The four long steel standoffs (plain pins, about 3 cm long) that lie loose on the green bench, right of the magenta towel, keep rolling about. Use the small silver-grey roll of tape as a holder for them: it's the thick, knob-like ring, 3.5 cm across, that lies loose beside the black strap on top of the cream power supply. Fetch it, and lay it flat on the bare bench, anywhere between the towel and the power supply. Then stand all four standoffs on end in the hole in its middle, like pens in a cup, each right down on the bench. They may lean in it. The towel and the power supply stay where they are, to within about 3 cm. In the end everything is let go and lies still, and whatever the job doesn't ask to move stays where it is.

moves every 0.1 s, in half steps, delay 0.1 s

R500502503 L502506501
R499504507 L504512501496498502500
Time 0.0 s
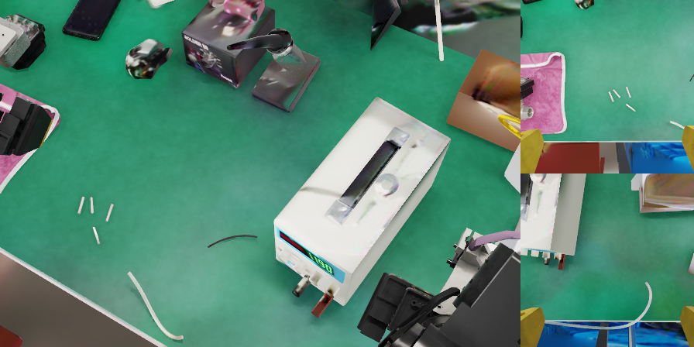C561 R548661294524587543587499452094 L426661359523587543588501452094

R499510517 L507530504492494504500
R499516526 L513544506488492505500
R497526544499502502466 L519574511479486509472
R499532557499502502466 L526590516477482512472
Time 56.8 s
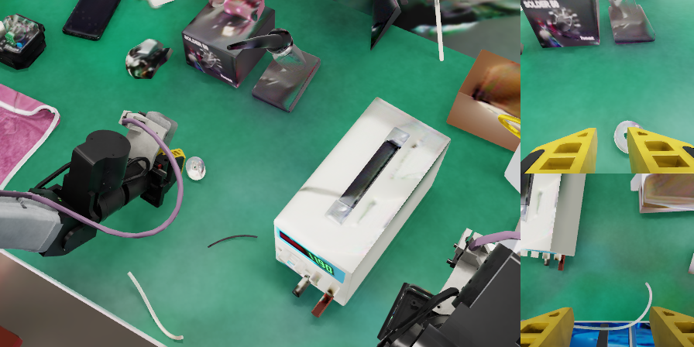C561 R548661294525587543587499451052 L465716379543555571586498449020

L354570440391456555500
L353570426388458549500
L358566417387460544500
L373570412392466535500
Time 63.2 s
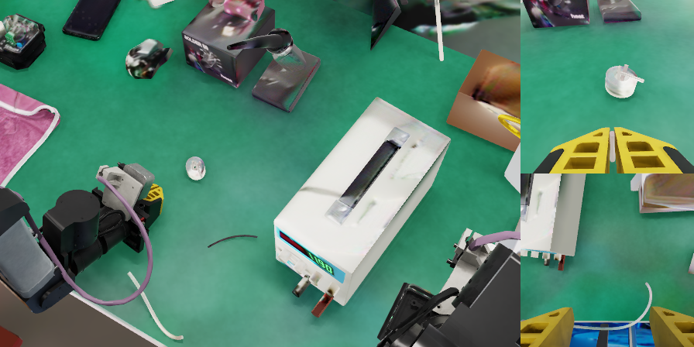C561 R548661294525587543587499451052 L462728367557535574580499440003

L519448505520506488499
L517448504519506490499
L517450504519506490499
L516456503516504490499
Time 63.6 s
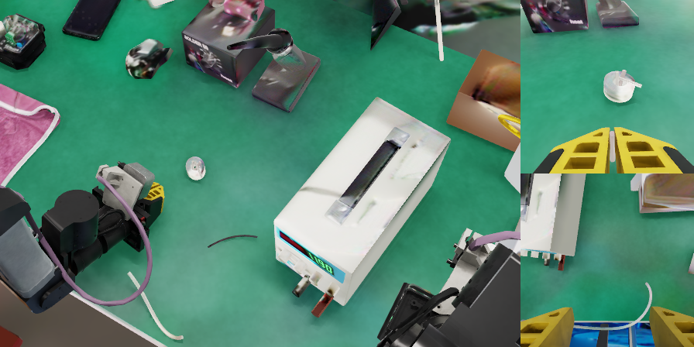C561 R548661294525587543587499451052 L463726367558533574579500439003

L513460503515504492499
L507468504511502493499
L502480504507500495499
L500492503
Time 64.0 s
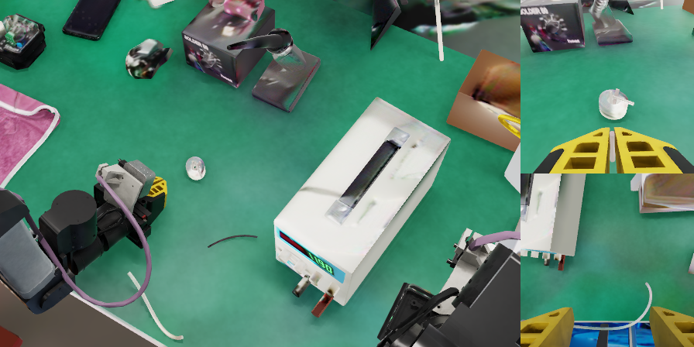C561 R548661294525587543587499451052 L464721367561526575578501437003

hold
L499506502
L497506500
L497506500
L500506500
L500506500
L500506500
L498506499
L500506500
L497506500
L502506504500500506499
L506506508505502510499
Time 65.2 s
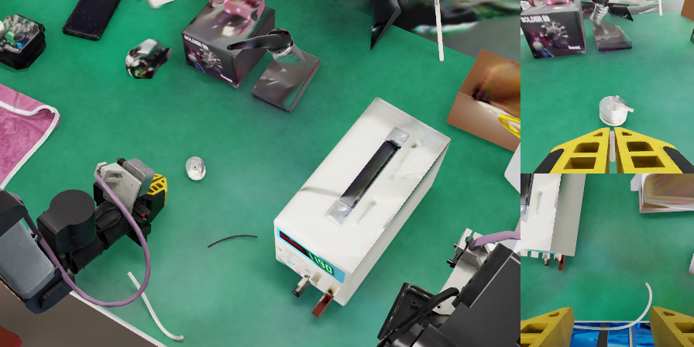C561 R548661294525587543587499451052 L464721367561525575578501437003

L519508521514506520499
L529508534525510529499
L536514544536514541499
L539520546543516549499
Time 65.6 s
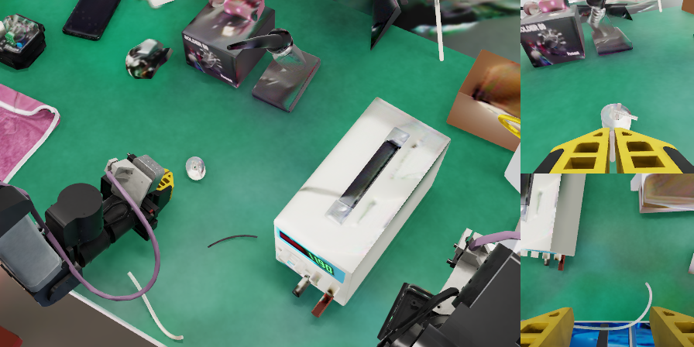C561 R548661294525587543587499451052 L468721372561524576575515435003

L538518545544516550499
L538514542544518547499
L528510532534514537499
L522510521525512529499
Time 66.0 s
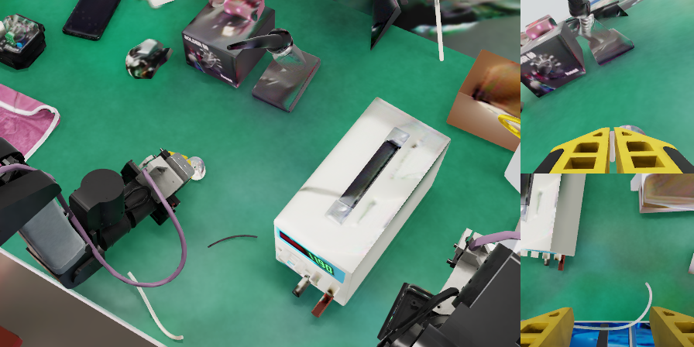C561 R548661294525587543587499451052 L474723379562522576564543436003

L511510509516508519499
L506510502508506512499
L504510501505504507499
L503506503
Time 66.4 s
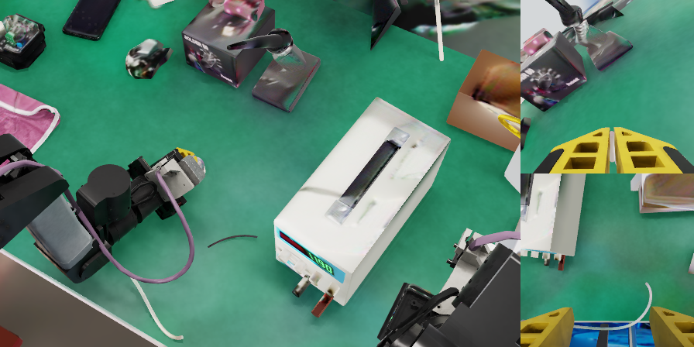C561 R548661294525587543587499451052 L475724379562522575559551437003

L503506503
L503506503
L503504503
hold
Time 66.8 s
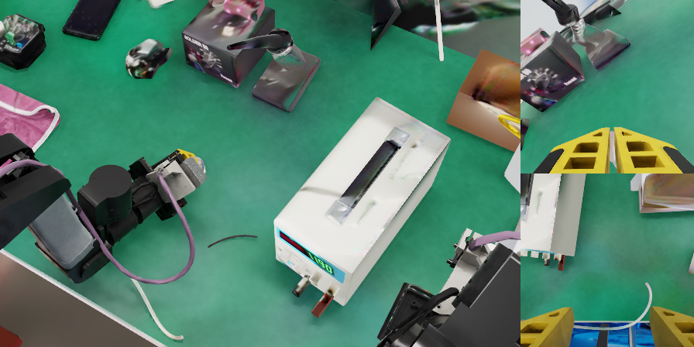C561 R548661294525587543587499451052 L476725379562523575557552436003

L500494503490496487499
L500492503481492476499
L499494502459484450499
L499494502440478428499
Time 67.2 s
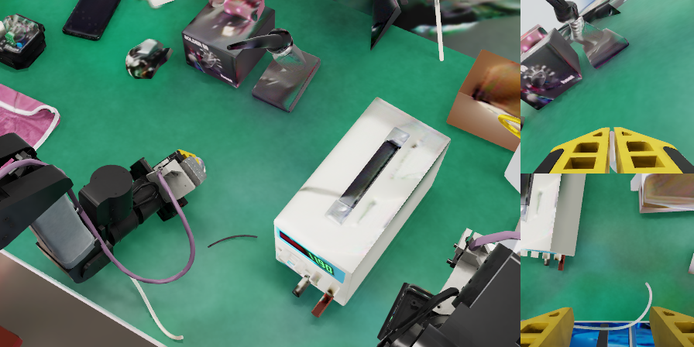C561 R548661294525587543587499451052 L476725379563523574562543434003

L499494502440478428499
L499496502448480435499
L499498502464486456499
L499498502478492474499
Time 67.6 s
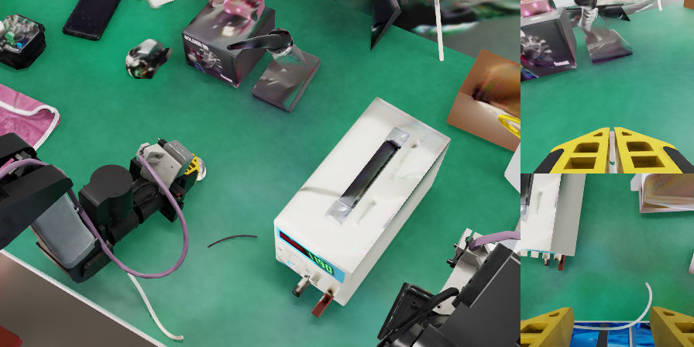C561 R548661294525587543587499451052 L476725379563523575576506435003

L499504502488496487499
L499508502494496495499
L497512503
L497516503496498502499
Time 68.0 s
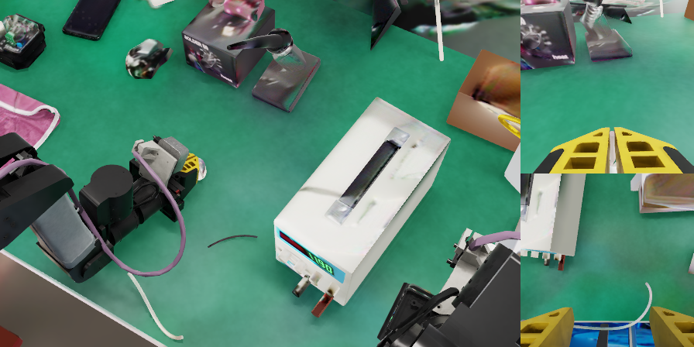C561 R548661294525587543587499451052 L476726379563524574576501435003

L497510503
L497506503
L499506502
L497508500
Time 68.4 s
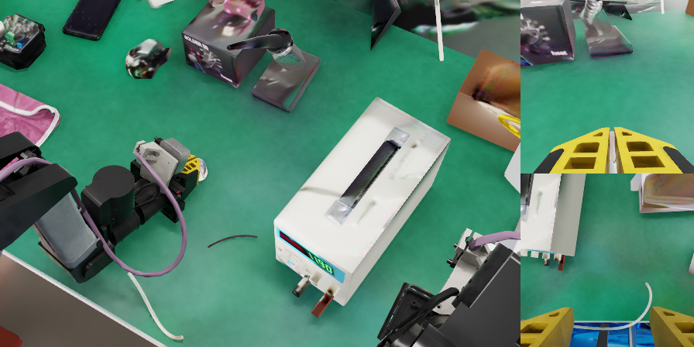C561 R548661294525587543587499451052 L476727380563524574576501435003

L497506500
L496504502
L496502502
L497502500
L497502500
hold
L497502500
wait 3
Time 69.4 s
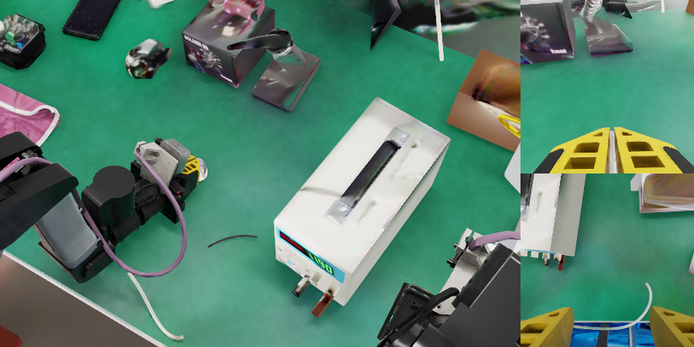C561 R548661294525587543587499451052 L476727380563524574576500435003

L498504499499500502540
L498504499497500503540
L495512496493500505537
L494518495489500509513
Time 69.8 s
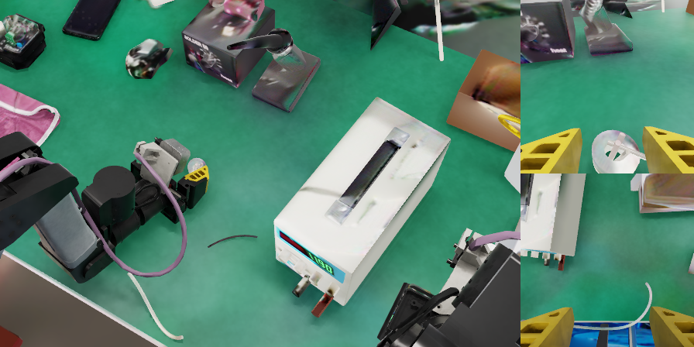C561 R548661294525587543587499451052 L476728379562526574576500436047

L491534489480500517507
L487546484471500525500
L489530485471500525500
L494512492471500525500
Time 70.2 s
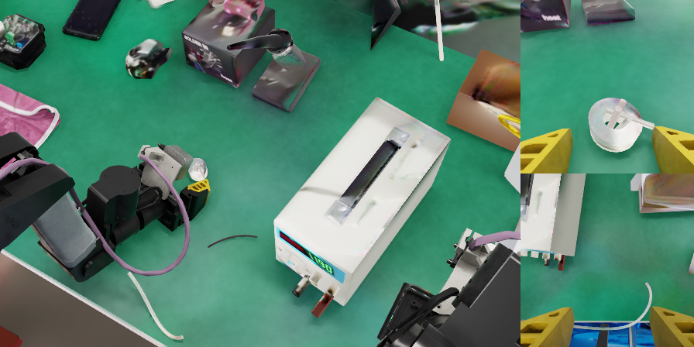C561 R548661294525587543587499451052 L474735377559541570576500436054

L503484503481500516500
L511464512489500509500
L514464514499500502500
L514466514504500498500
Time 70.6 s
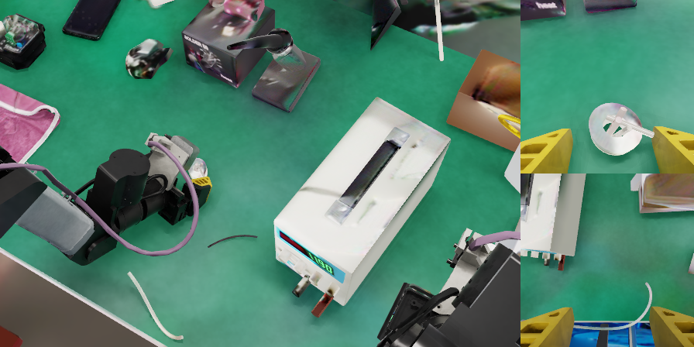C561 R548661294525587543587499451052 L476732379556548567576500436054

L509488508
L506502505
L506514502503500500500
L504526501500500500500
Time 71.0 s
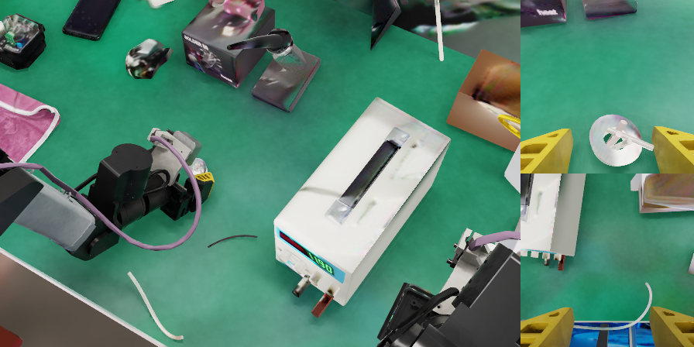C561 R548661294525587543587499451052 L476733379556549567576500436054

L504520501
L504508501503500500500
L502504501
L500506500
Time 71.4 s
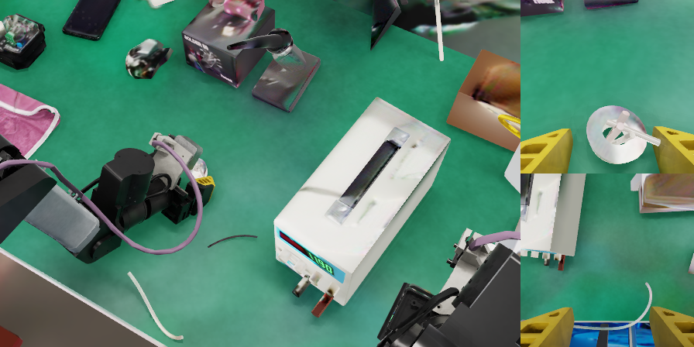C561 R548661294525587543587499451052 L476735379556549567577500436054

L503506497499496502500
L507506495
L516504487
L524504481
L528504476500502503500
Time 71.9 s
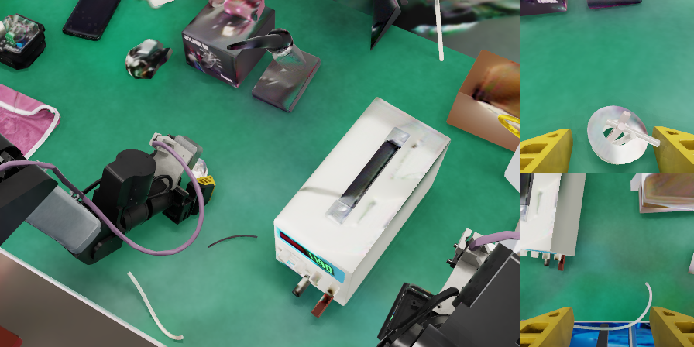C561 R548661294525587543587499451052 L477735379555548568578500437054

L526504478500504503500
L517504486500504503500
L512502492499506502500
L502504501499506502500
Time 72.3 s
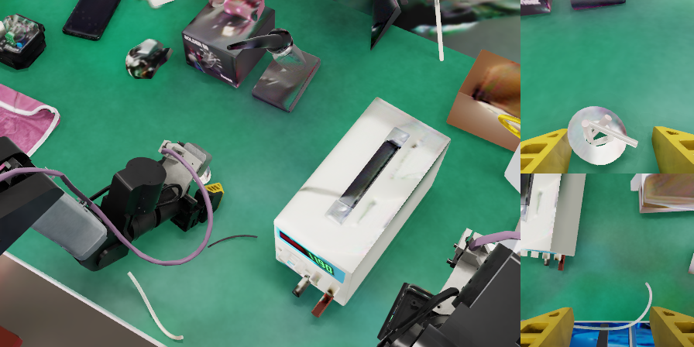C561 R548661294525587543587499451052 L480735376556548567577500436054

L495502506499508502500
L486502514500506503500
L474502522
L470502527
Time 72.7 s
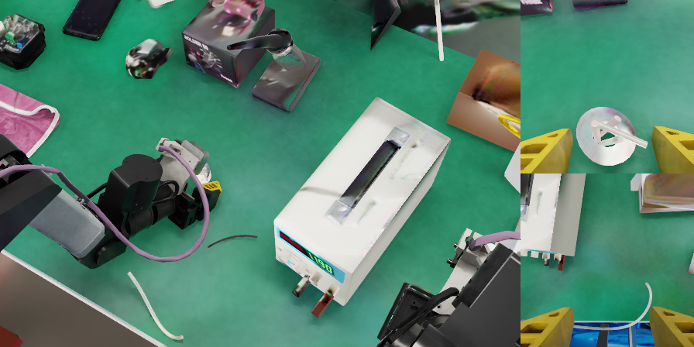C561 R548661294525587543587499451052 L477735378556548567577499436054

L468502525500504503500
L475502521500502503500
L483502514
L492502506500502503526
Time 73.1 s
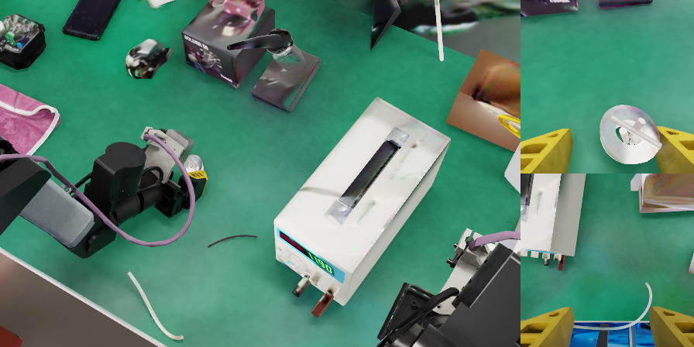C561 R548661294525587543587499451052 L472735383555548568578499437054

L497502503500500503526
L505502497500502503513
L512502492
L516506484499504504500
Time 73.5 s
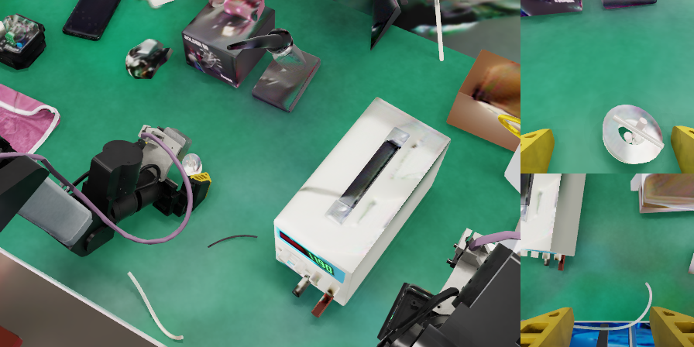C561 R548661294525587543587499451052 L472735383555548568578499437079

L515510479496504507500
L511504478494504508500
L502498479492504509500
L498480480494504508500
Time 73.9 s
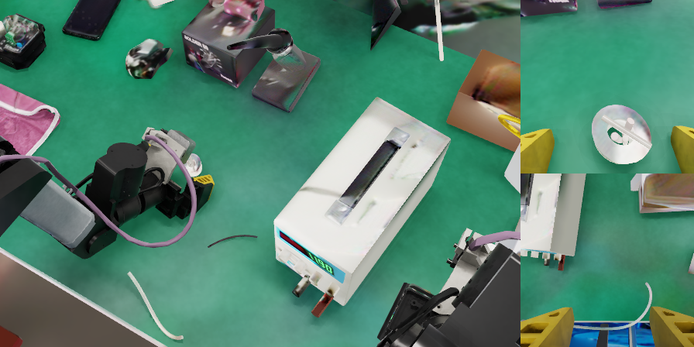C561 R548661294525587543587499451052 L473735382555550567578500437079

L498462480495504506500
L503446487502504501500
L508436494505504497500
L508454494505502497500
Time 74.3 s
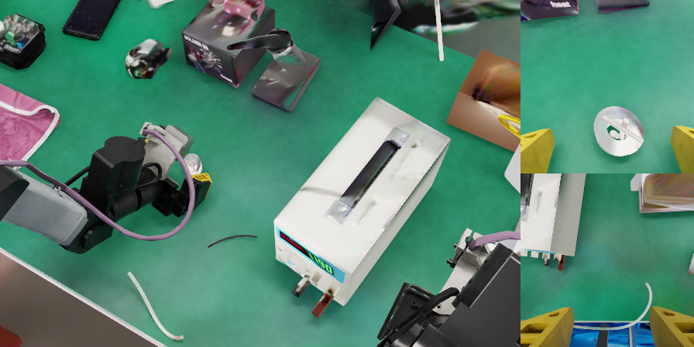C561 R548661294525587543587499451052 L472729381554551567578500437079

L508470494
L508480494
L508482494
L508478496504504498500
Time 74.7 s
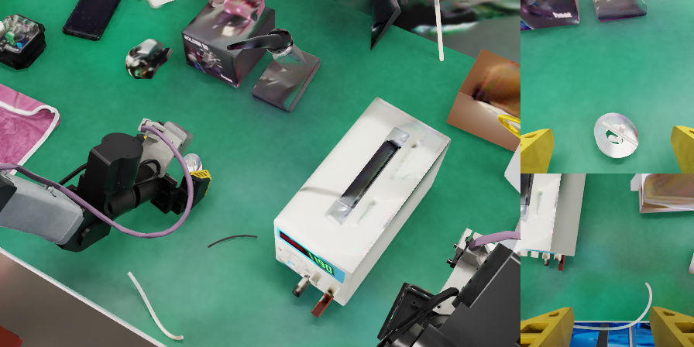C561 R548661294525587543587499451052 L472728380554551567578500437079

L508478496505504497500
L507480498505502497500
L507486498
L503494500
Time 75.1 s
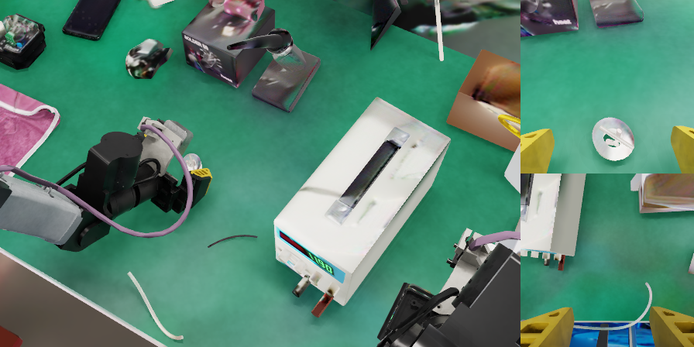C561 R548661294525587543587499451052 L473726380556549567577500436079

hold
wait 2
L495496496
L492496494
L481490479
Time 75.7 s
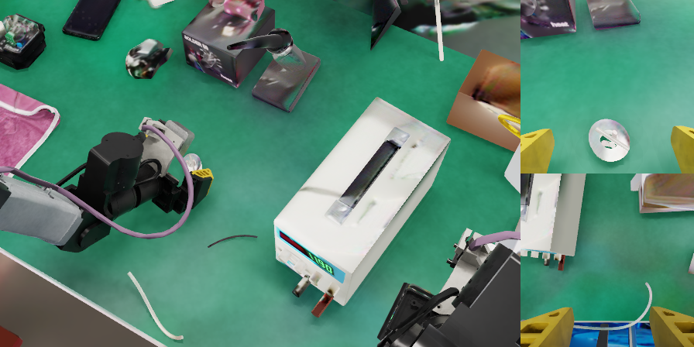C561 R548661294525587543587499451052 L473725379556549567577500436079

L472486468
L462482455
L456480450
L454484446499498502500
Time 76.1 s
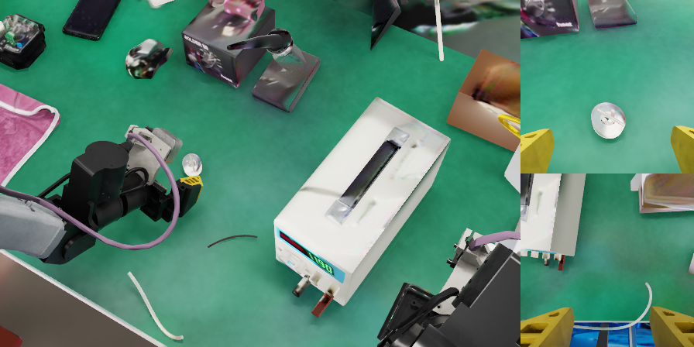C561 R548661294525587543587499451052 L468721373557547568577500436079

L454490446
L459500455496498505500
L463510463495496506500
L475518477494496508500
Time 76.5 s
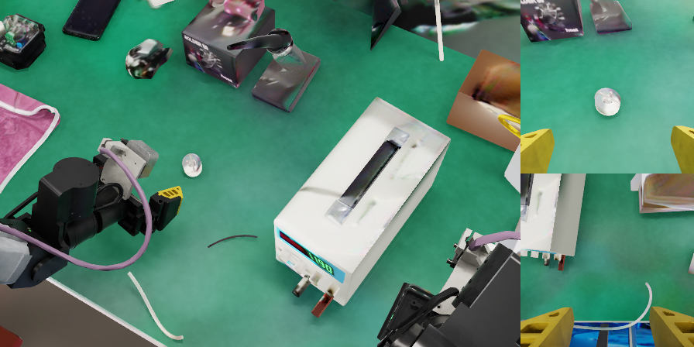C561 R548661294525587543587499451052 L462716366557544569577500436079

L482522485492498506500
L489522491492498506500
L491522492492498506500
L494520492493498505500
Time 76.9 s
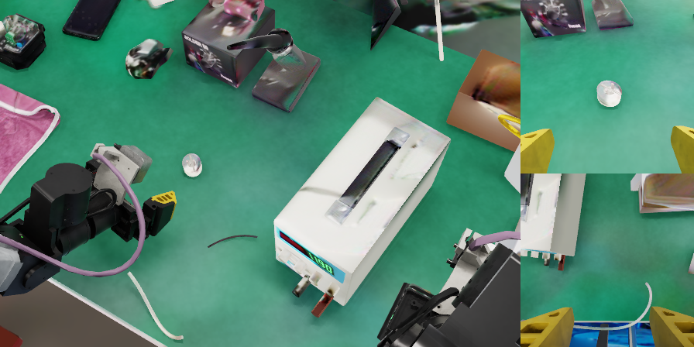C561 R548661294525587543587499451052 L461716365556545569577500437079

L492518494493498505500
L494514495
L495510496
L498506499
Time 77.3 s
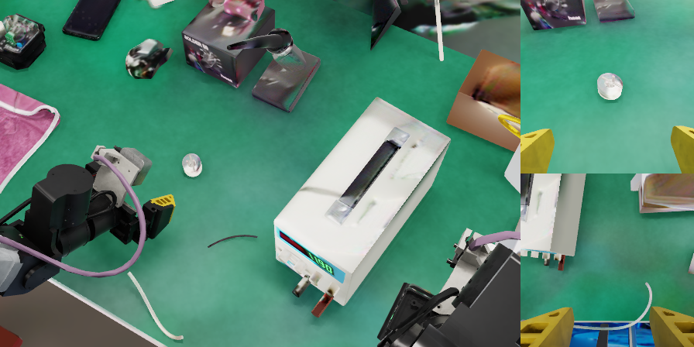C561 R548661294525587543587499451052 L460718364555548568578501437079

hold
hold
hold
L502500504497496503500
L505500507493492505500
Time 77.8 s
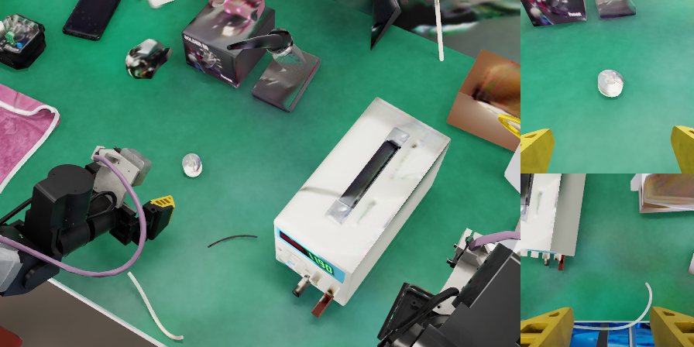C561 R548661294525587543587499451052 L460719364554549568578500438079

L512498520480480514460
L520490535469468521460
L524490549450450528460
L514514548431438539474
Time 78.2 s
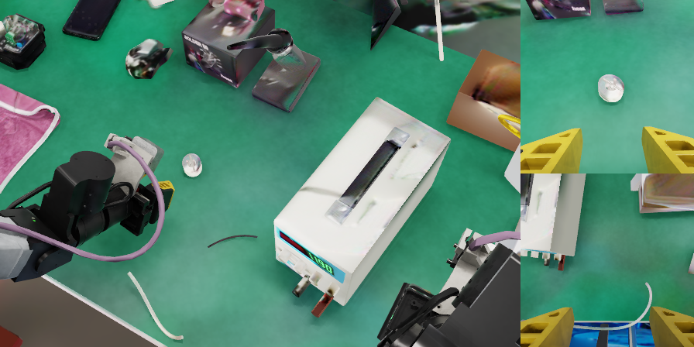C561 R548661294525587543587499451052 L466714369544558568584498447030

L502540541407426542484
L490552531393420543500
L483556517387420535500
L475558502386420530500
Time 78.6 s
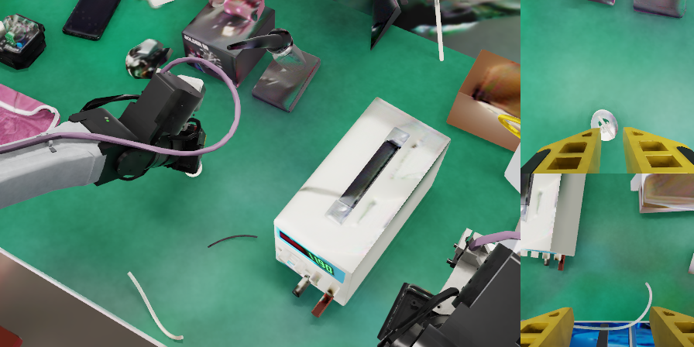C561 R548661294525587543587499451052 L477713384516586548597493479015

L465560486395428519500
L464560472403438513500
L465558455423456508500
L475550455441468505500
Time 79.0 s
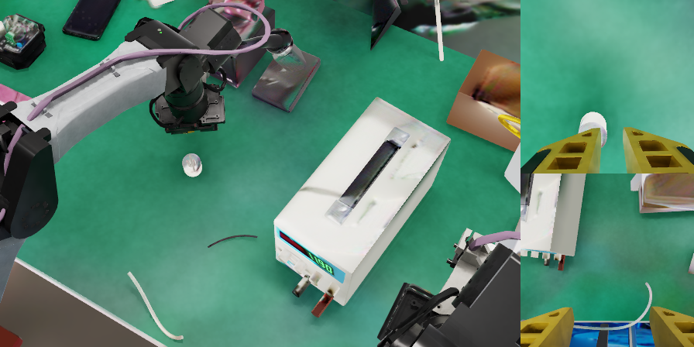C561 R548661294525587543587499451052 L477720390505599514599493513015

L476546454459480505500
L484538466473488504500
L486532480483494501500
L484532484486496504500
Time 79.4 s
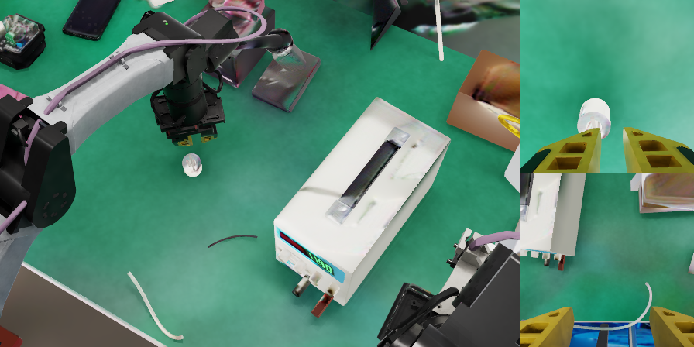C561 R548661294525587543587499451052 L476724386504600502598496520015

L486526488489496504500
L487520494490496502500
L487518494490496502500
L486518491490498502500
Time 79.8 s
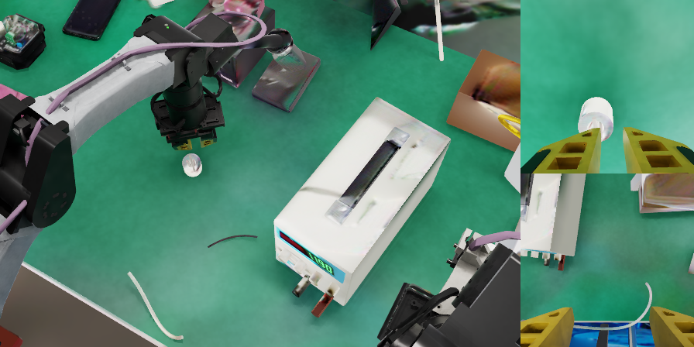C561 R548661294525587543587499451052 L476725385504600501598496520015

L485518493492498504500
L485518493492498504500
L488514495493498502500
L491512495493498502500
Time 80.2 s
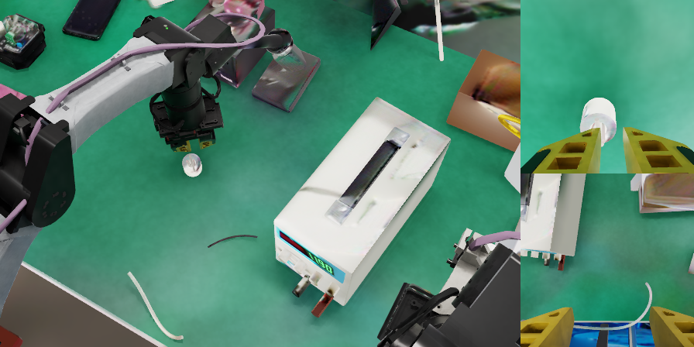C561 R548661294525587543587499451052 L475726385504600500598496521015

L494512492495500503500
L496510492495500503500
L498506493
L498502496
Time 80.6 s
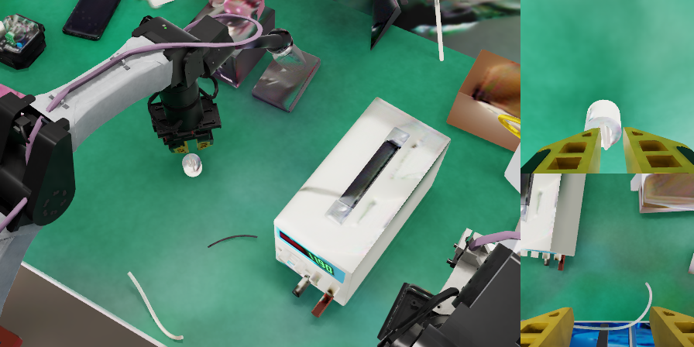C561 R548661294525587543587499451052 L474728385503600497598498522015

hold
hold
L503496503
L503496503
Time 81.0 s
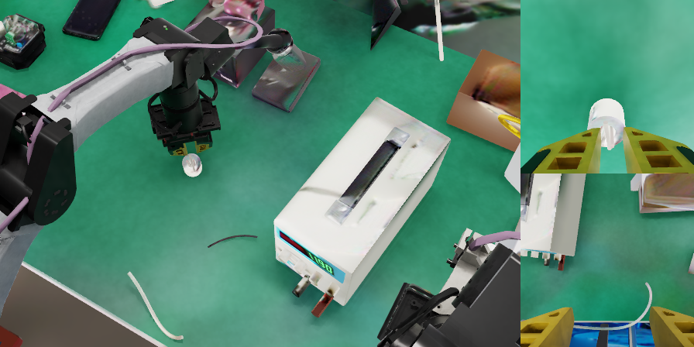C561 R548661294525587543587499451052 L474728384502600496598498522015

L503496503
L503496503
L503498503
L503498503
L503496503
L503498503
L500498503
L499502502500500503500
L497502503
L496504502
L494508498498500506500
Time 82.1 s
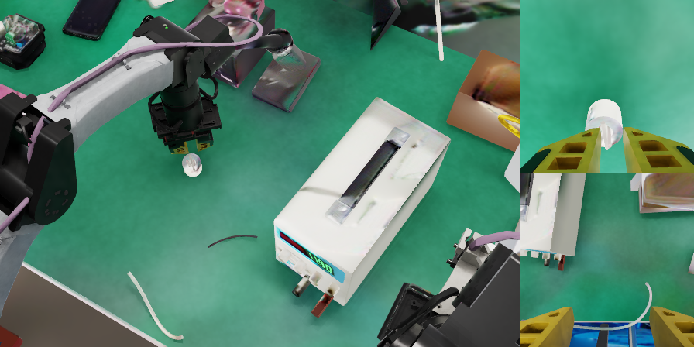C561 R548661294525587543587499451052 L474727385503600497598498522015

L493512496498500506500
L493516496496500505500
L491518495496500505500
L492522494496500505500
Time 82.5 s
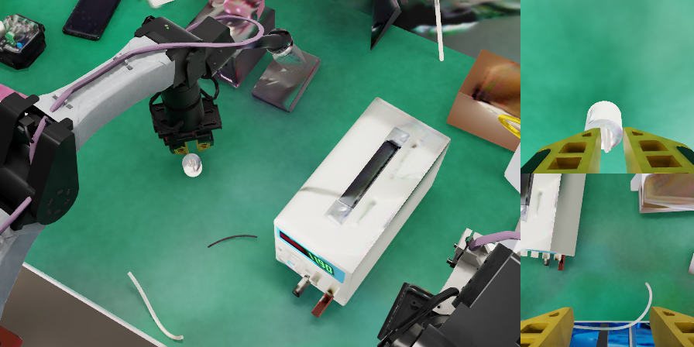C561 R548661294525587543587499451052 L474728385502600497598498522015

L492524494496500505500
L492524494496500505500
L492522494496500505500
L492520494
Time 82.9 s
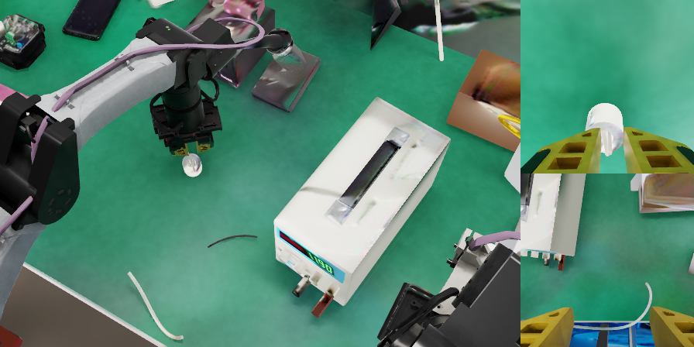C561 R548661294525587543587499451052 L474729385502600496598499522015

L492518494
L492516494
L491516495
L493512496
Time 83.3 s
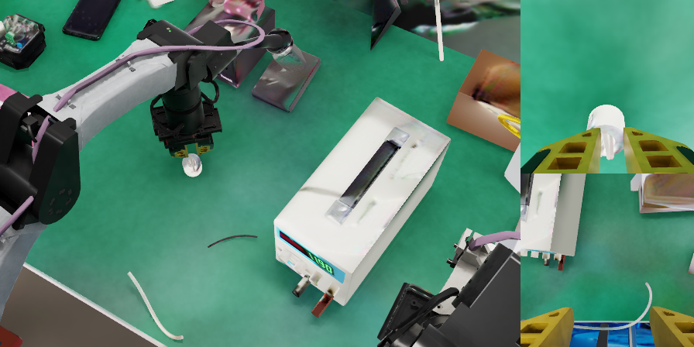C561 R548661294525587543587499451052 L474731384501600495598500522015

L497508500
L497504500
hold
hold
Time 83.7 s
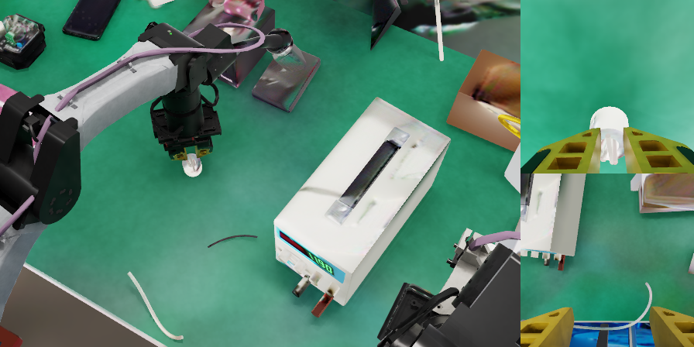C561 R548661294525587543587499451052 L473731384501600494598500522015

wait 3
L497502500500500500486
L497502500500500500486
L496502499
L496502499
